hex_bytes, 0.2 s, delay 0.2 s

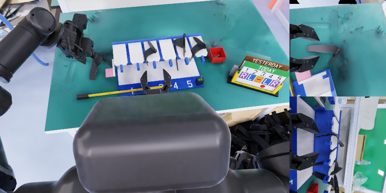R 45 680 508, -3 9 100, 100 -9 4, 69. L -245 696 580, -1 96 29, 99 6 -14, 52. Camera 775, 0 87 50, 100 0 0

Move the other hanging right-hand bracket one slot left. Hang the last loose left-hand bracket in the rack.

8057AE8278437F67BB5A0800800800800800800844
